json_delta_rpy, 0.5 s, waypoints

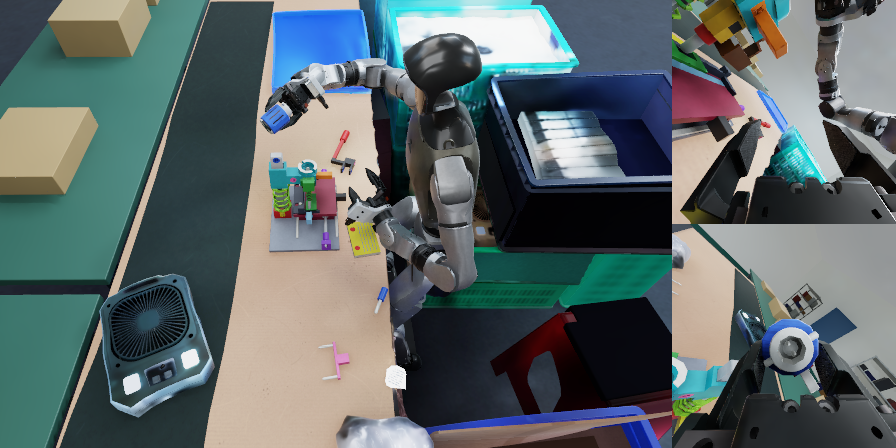R 353 -62 310, 49 87 0, 56 -32 76, 46. L 163 -41 122, 42 -88 22, -54 -5 84, 69. Camera 260 737 948, -3 -61 -79, -100 5 0

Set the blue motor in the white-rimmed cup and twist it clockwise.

{"right": {"position": {"x": -88.6, "y": 49.1, "z": 9.5}, "rotation": {"roll": -16.3, "pitch": -23.4, "yaw": 23.0}, "grip": 0.02}, "left": {"grip": 0.85}}
